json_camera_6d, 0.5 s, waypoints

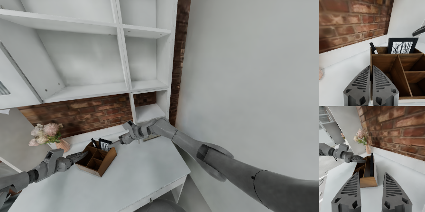R -318 257 645, -85 40 34, 25 -25 93, 92. L -553 352 667, 23 6 97, 96 15 -24, 7. Base. Camera 716, 1 -87 -49
{"right": {"position": [-0.318, 0.257, 0.645], "rotation": [-0.462, -0.880, -0.112, 0.253, -0.252, 0.934], "gripper": 0.092}, "left": {"position": [-0.553, 0.352, 0.667], "rotation": [0.160, -0.987, 0.028, 0.959, 0.149, -0.239], "gripper": 0.007}, "base": [0.000, 0.000, 0.000]}

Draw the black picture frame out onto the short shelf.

{"right": {"position": [-0.349, 0.273, 0.656], "rotation": [-0.451, -0.887, -0.099, 0.256, -0.235, 0.938], "gripper": 0.094}, "left": {"position": [-0.553, 0.352, 0.667], "rotation": [0.160, -0.987, 0.028, 0.960, 0.149, -0.239], "gripper": 0.000}, "base": [0.000, 0.000, -0.001]}
